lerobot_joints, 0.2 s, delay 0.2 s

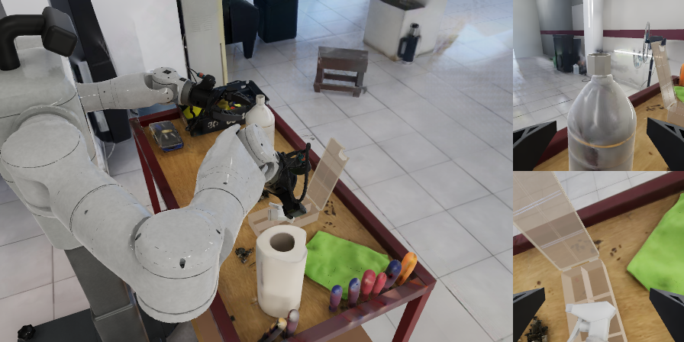R joints 1 -21 -14 -122 139 5 -54, 465 -190 139, 61 12 -78, -20 -93 -30, 89. L joints 95 -46 -88 -102 -39 8 -34, 496 192 152, 73 -67 -14, -68 -73 0, 90. Camera 81 -784 810, 33 69 -65, 90 -43 0
{"right_j1.pos": 1.3, "right_j2.pos": -20.8, "right_j3.pos": -13.8, "right_j4.pos": -121.9, "right_j5.pos": 138.8, "right_j6.pos": 4.9, "right_j7.pos": -54.4, "right_grip.pos": 100, "left_j1.pos": 95.1, "left_j2.pos": -46.0, "left_j3.pos": -88.0, "left_j4.pos": -101.6, "left_j5.pos": -39.2, "left_j6.pos": 8.1, "left_j7.pos": -34.0, "left_grip.pos": 100}

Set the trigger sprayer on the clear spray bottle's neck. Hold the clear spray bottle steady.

{"right_j1.pos": 0.2, "right_j2.pos": -29.6, "right_j3.pos": -14.9, "right_j4.pos": -121.1, "right_j5.pos": 147.6, "right_j6.pos": 2.1, "right_j7.pos": -65.2, "right_grip.pos": 100, "left_j1.pos": 95.1, "left_j2.pos": -46.0, "left_j3.pos": -88.0, "left_j4.pos": -101.6, "left_j5.pos": -39.2, "left_j6.pos": 8.1, "left_j7.pos": -34.0, "left_grip.pos": 100}
